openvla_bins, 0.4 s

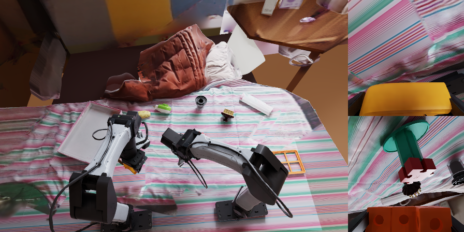R 115 105 891, 40 -10 91, -63 -76 19, 60. L -170 197 837, -6 71 70, 88 37 -30, 71. Camera 943, -2 -52 -85

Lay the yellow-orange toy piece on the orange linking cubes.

134 114 138 124 138 91 141 128 122 119 126 135 141 170
